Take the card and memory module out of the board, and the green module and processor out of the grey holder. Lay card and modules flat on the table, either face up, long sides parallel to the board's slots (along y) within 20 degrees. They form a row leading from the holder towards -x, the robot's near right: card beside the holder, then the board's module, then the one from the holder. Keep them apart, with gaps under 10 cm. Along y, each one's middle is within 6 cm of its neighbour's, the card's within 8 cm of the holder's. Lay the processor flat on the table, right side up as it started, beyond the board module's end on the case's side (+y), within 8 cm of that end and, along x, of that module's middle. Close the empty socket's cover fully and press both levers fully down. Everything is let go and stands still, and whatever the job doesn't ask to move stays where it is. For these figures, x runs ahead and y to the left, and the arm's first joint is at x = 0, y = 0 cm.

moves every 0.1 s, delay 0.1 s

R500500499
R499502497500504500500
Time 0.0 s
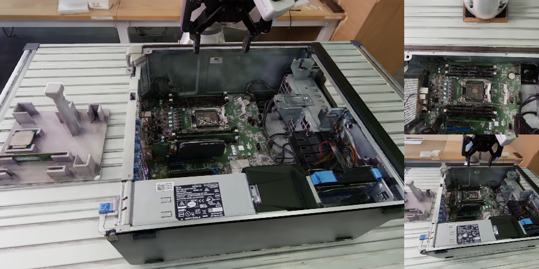C551 R515569355497600508599502513088

R498504494499508500500
R497506491499512501500
R497508488498515501500
R496511486499519501500
R496513484498522501500
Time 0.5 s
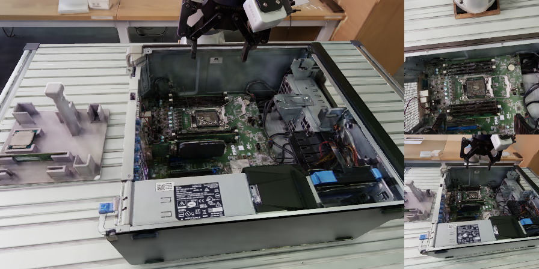C551 R514571352497600507600503500088

R494515483498525501500
R494516481498527501500
R494517481498528501500
R494518480498529501500
R494518480498530501500
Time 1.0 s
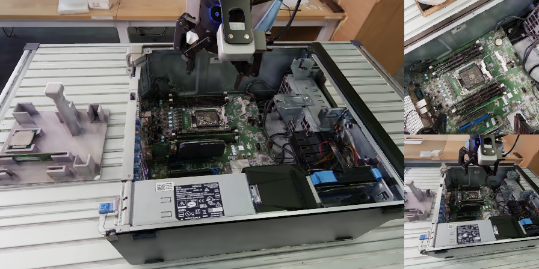C551 R512577345498600505592504462088

R494520481498531500500
R494520482498531500500
R494520482498531500500
R494520483499530500500
R495520484499528500500
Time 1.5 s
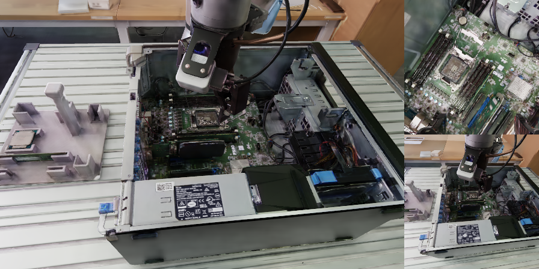C551 R509587335499600502560503420088

R495518486498526500500
R496517488498524500500
R496515490499521499500
R497514491500518499500
R497511492499515499500
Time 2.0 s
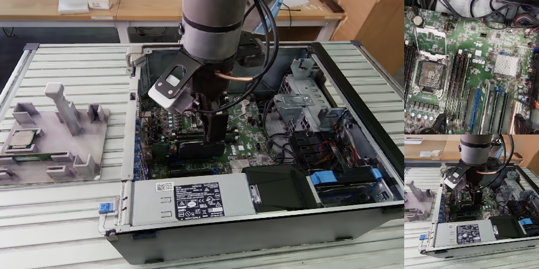C551 R507595329500600501526501403088

R498507493499512500500
R498504496499507500500
R499502499
hold
hold
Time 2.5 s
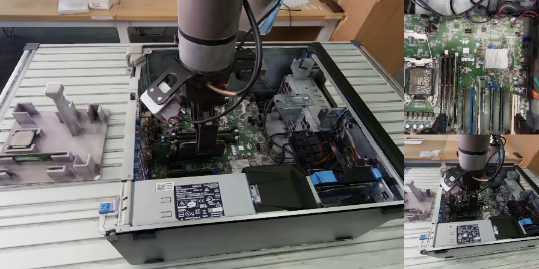C551 R506597327500600500513500401088

hold
hold
R500506500500500500460
R500512500500500500460
R500517499500500500460
R500517499500500500468
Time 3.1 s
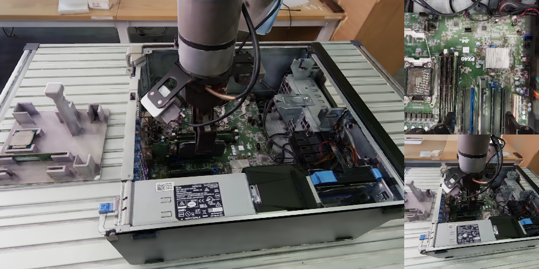C551 R506599327500600500513500401068

R500515500501500500485
R501513500501500500491
R501510500
R501508500
R501505501
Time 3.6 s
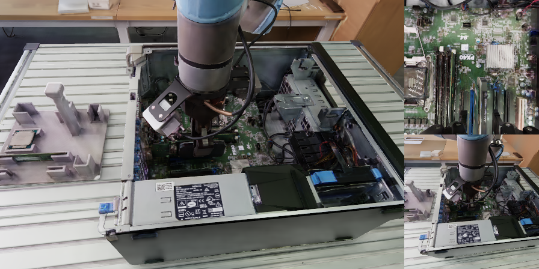C551 R506605327500600500513500401036

R500503500
R500501500500500500464
R500500500500500500464
R500499499500500500466
R500499499500500500483
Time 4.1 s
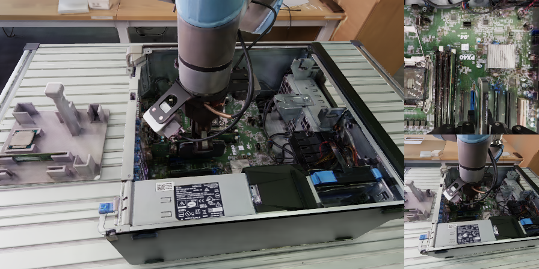C551 R506606327500600500513500401015

R500499499500500500486
R500499499500500500486
R500498498500500500486
R501498498
R501497497
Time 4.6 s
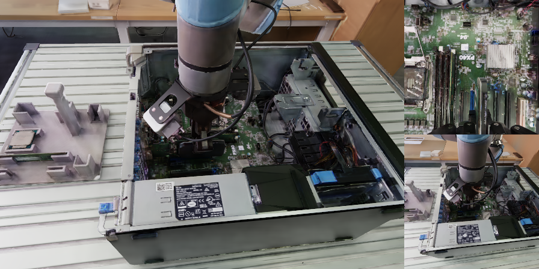C551 R506606327500600501513501401014

R501497497
R501496497
R501496498
R501495498
R501494498
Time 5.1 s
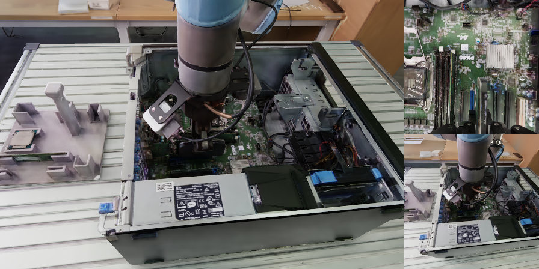C551 R506605327500600501513501401014

R501493498
R500493499
R500492499
R500492500
R504490501
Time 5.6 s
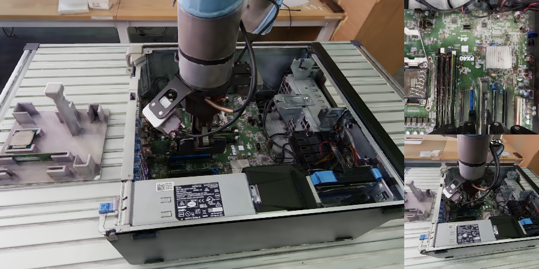C551 R506603327500600501513501401014

R508490502
R510491501
R509494500
R508496500
R508497500
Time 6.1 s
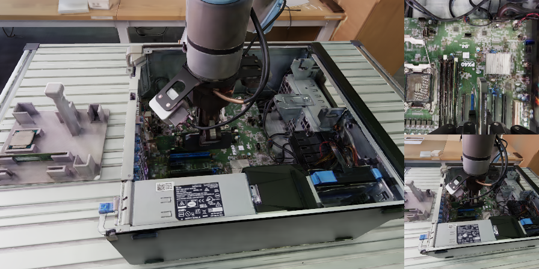C551 R509600328500600501513501401014

R509494500
R511492501
R508487500
R505486500
R501489499
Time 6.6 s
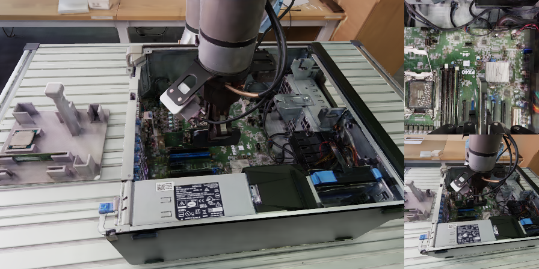C551 R513597328500600501513501401014

R501495499
R500498499
R500498499
R500499499
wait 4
R510480497497500500490
R531437496490500499490
R551397502484500498490
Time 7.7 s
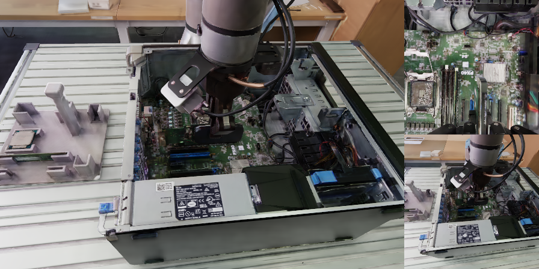C551 R515591327500600498513498401014

R548403508485500498490
R526447508492500499490
R507486503
hold
hold
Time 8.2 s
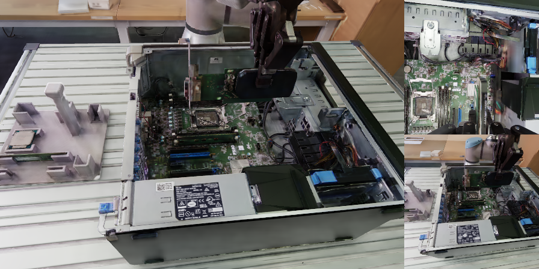C551 R529563329502599483513483402014

hold
R496501501
R486501500
R470501501501500499490
R453501502
R439501506501499498490
R429501510
R422500517500500498490
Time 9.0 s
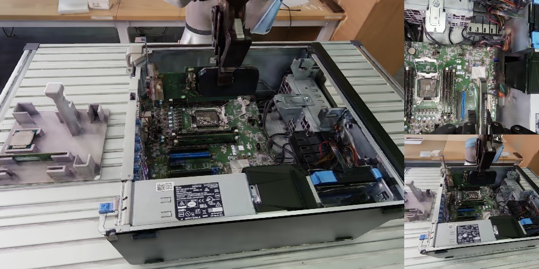C551 R510563330504599484513484402014

R418500523499500498490
R416500531498500498490
R417500537497500498490
R420500543496500498490
R426500547495500499490
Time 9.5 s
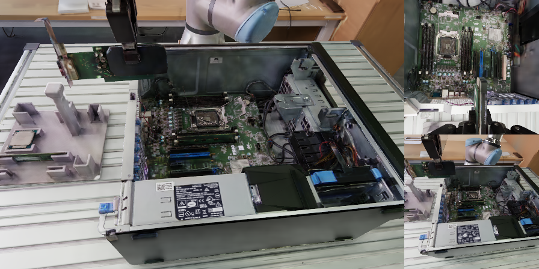C551 R473563342507598482513481403014

R433500550494500500490
R441499550494501501490
R450498548495501501490
R460499544495501502490
R469499538496500502490
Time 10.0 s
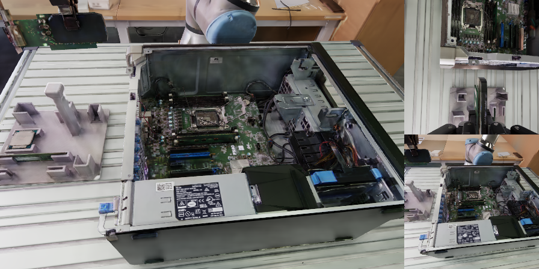C551 R447563362506596474512473404014

R478500529497500502490
R487499518
R494499508
R499500502
hold
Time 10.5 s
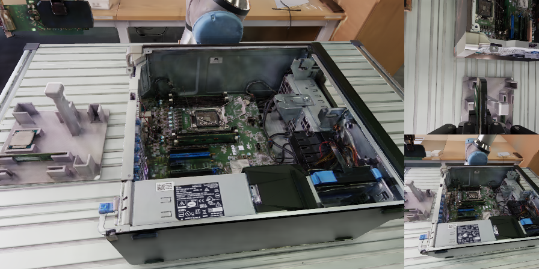C551 R437562374504595470513470406014

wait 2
R496506501498500499490
R488525503494499496490
R479550506489497493490
R474571510483497491490
R474580514478498492490
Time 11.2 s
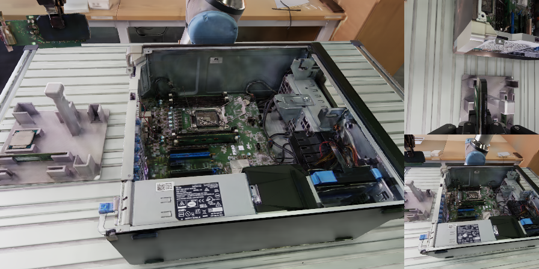C551 R432573375510592462513461409014

R478581518474500494490
R484573518473502498490
R490559516475504501490
R494543511480506503490
R498526507487505502490
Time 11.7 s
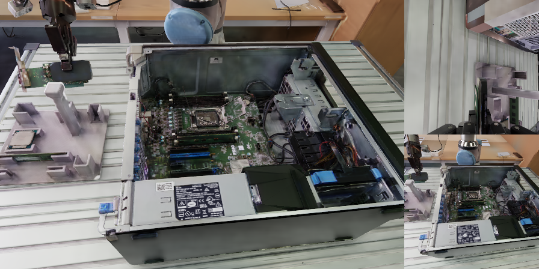C551 R424605382513570430509429431014

R500512503494502501490
R501503501
hold
hold
hold
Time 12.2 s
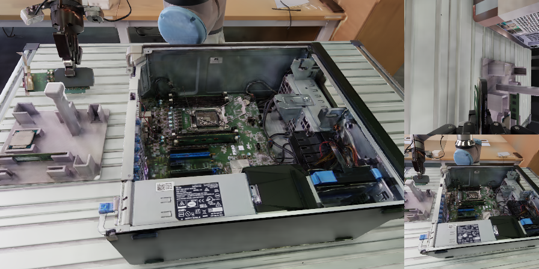C551 R423610384509564424508423436014

R501506500
R501511500
R501512499
R501509499
R501505499500500500534
R501503500500500500534
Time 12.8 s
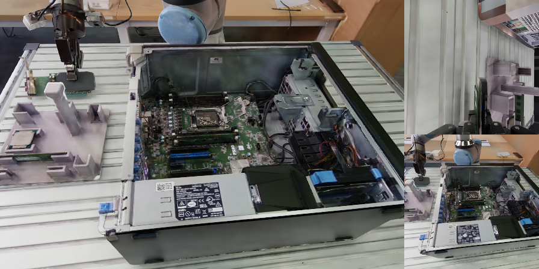C551 R423613384510564424508423436014

R501501500500500499534
R501501500500500499522
R500501503500501499509
R499500507
R499500510
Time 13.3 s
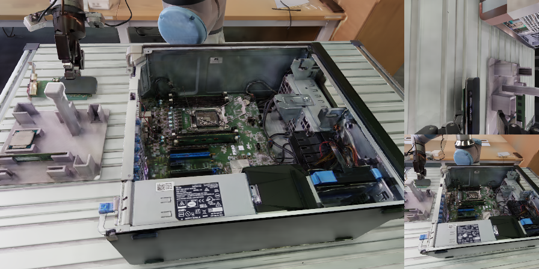C551 R423614384510564424508423436048

R499500510
R499500507
R499500507
R499500507
R499499507
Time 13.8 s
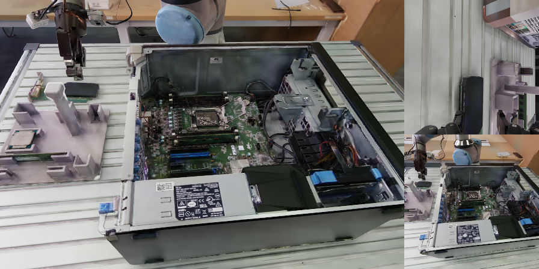C551 R423614387510564424507423436048

R499494506
R499488506
R499484504500500501474
R499484502500500501474
R499490501500500500475
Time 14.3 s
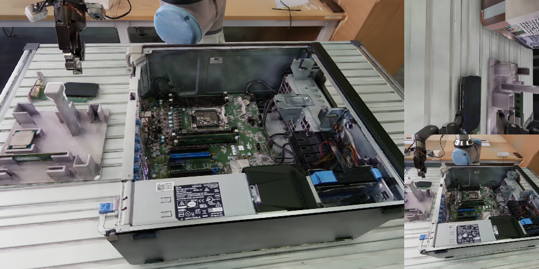C551 R423610390509564424508423436038

R499496501500500500493
hold
hold
hold
hold
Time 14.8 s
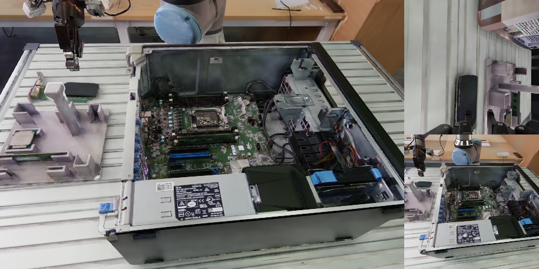C551 R423608390509564424508423436022

R501499498501500499500
R504495493503499498500
R508490484505497498500
R512483476508496498500
R517478468510496497500
R522472463512496497500
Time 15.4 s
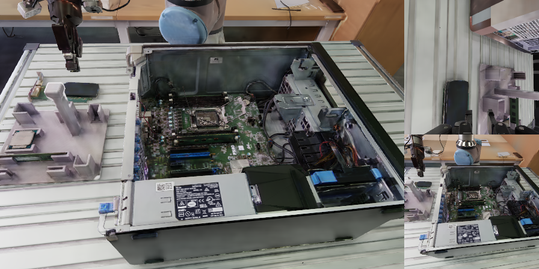C551 R426605384514569429508428431022

R528468459513496498500
R533464457514497500500
R539461456514498501500
R543458457512500503500
R547456459511500504500
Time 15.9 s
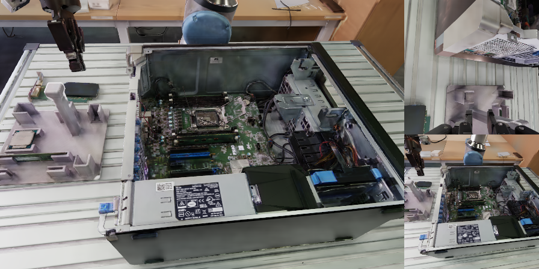C551 R438591367518581444509442419022

R549456464509501505500
R550457469507502505500
R549460475504503506500
R546463480502503505500
R539469485501502505500
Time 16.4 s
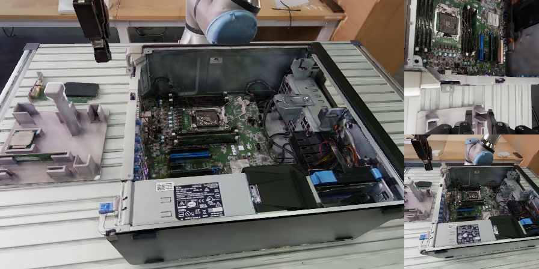C551 R463571351510589455511454412022

R530476490500502503500
R518485494
R508492498
R502497499
hold
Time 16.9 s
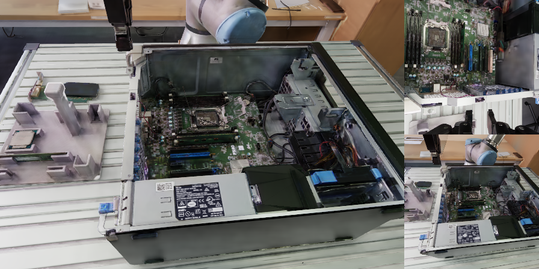C551 R473563347506589455511455412022

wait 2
R502502498501500500500
R510512495505500499500
R520526490509499497500
R532540486514499495500
R541550484517499495500
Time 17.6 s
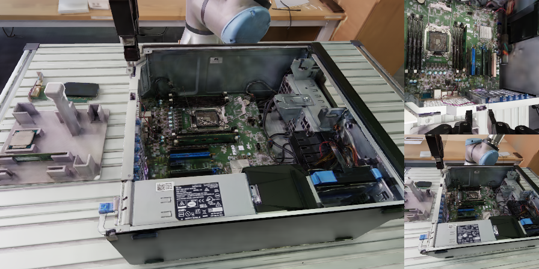C551 R477568345508592462510461409022

R550556484519499498500
R555559487519499501500
R557558491518499504500
R554554495516499506500
R548547499513499508500
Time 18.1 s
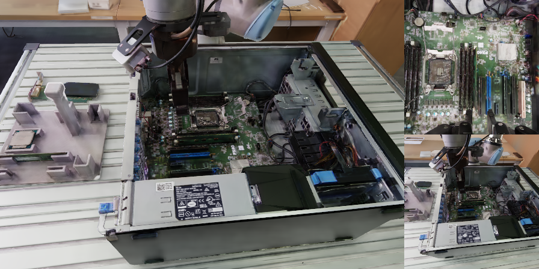C551 R497591339509599487511486402022

R539537501509499507500
R525523502505500505500
R511510502502500502500
R503503502
hold
